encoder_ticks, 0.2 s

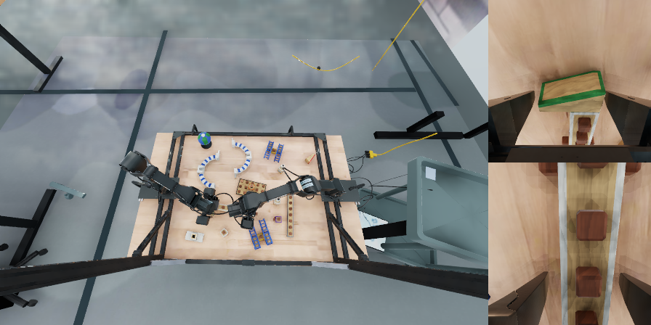R joints 15 141 116 -66 0 24, -122 -4 21, -1 0 -100, 99 -17 -1, 54. L joints -25 86 35 -20 -6 -17, -107 199 21, -4 -34 -94, 99 -14 0, 77. Camera -290 22 1046, 41 1 -91, 2 -100 0
2220,3648,3371,1298,2048,2325,54,1765,3026,2446,1823,1977,1853,77

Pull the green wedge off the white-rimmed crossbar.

2221,3648,3363,1305,2048,2326,55,1766,3032,2441,1836,1979,1854,77
